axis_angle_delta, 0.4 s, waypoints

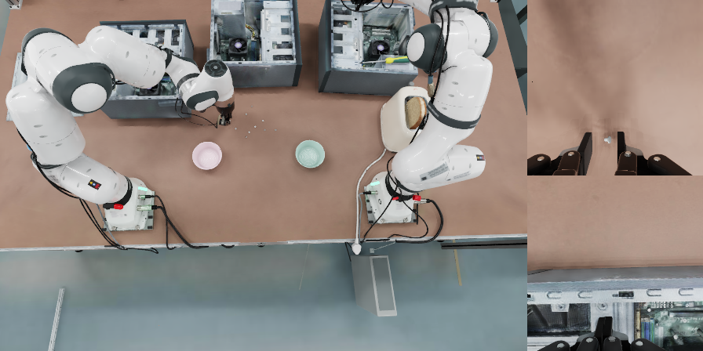R 754 -434 170, 6 -1 -100, -9 -100 0, 3. L 320 126 23, 0 0 -100, 97 -25 0, 27. Camera -237 2 1144, 26 -2 -97, -3 -100 1

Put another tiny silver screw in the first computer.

right position: 1.0 0.1 -0.7; rotation: 0.86 0.00 0.51 1.1; gripper: 0.0
left position: 0.2 -0.2 -0.9; rotation: 0.25 0.54 0.80 0.2; gripper: 2.6
